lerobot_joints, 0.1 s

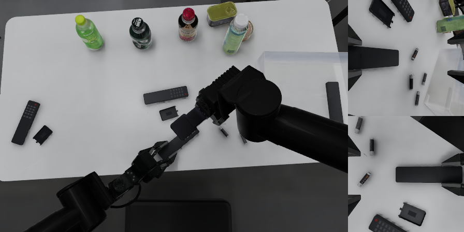R joints -73 -30 99 -87 9 21 69, 464 -91 124, 0 0 -100, 76 65 0, 56. L joints -13 41 -64 -95 31 6 4, 359 33 26, 55 -65 -53, -77 -64 0, 37. Camera 304 1 853, 20 2 -98, 1 -100 -2
{"right_j1.pos": -73.3, "right_j2.pos": -30.1, "right_j3.pos": 99.5, "right_j4.pos": -87.4, "right_j5.pos": 9.4, "right_j6.pos": 21.4, "right_j7.pos": 68.6, "right_grip.pos": 52, "left_j1.pos": -12.9, "left_j2.pos": 40.6, "left_j3.pos": -63.8, "left_j4.pos": -95.2, "left_j5.pos": 31.0, "left_j6.pos": 6.1, "left_j7.pos": 3.7, "left_grip.pos": 35}

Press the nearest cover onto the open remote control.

{"right_j1.pos": -73.3, "right_j2.pos": -30.1, "right_j3.pos": 99.5, "right_j4.pos": -87.4, "right_j5.pos": 9.4, "right_j6.pos": 21.4, "right_j7.pos": 68.6, "right_grip.pos": 52, "left_j1.pos": -12.7, "left_j2.pos": 40.6, "left_j3.pos": -63.7, "left_j4.pos": -95.6, "left_j5.pos": 31.2, "left_j6.pos": 6.3, "left_j7.pos": 4.2, "left_grip.pos": 46}
